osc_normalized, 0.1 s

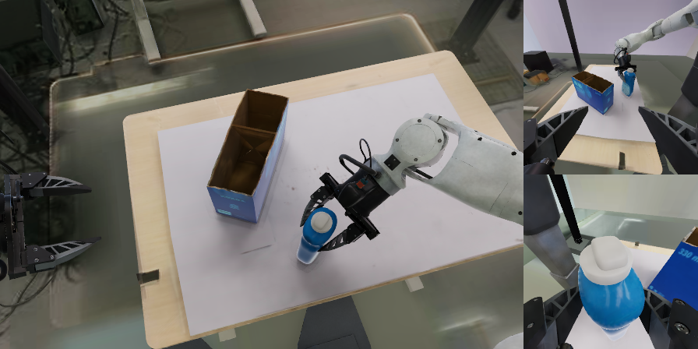R 292 -134 125, -28 77 -57, 94 34 -1, 55. L 363 230 290, 6 -89 -45, -100 -7 1, 80. Camera 119 20 807, 42 -11 -90, -25 -97 0

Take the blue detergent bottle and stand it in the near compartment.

[0.022, 0.021, 0.142, -0.003, -0.002, -0.034, 0.64, 0.002, -0.156, 0.114, -0.026, 0.000, -0.014, -1.00]
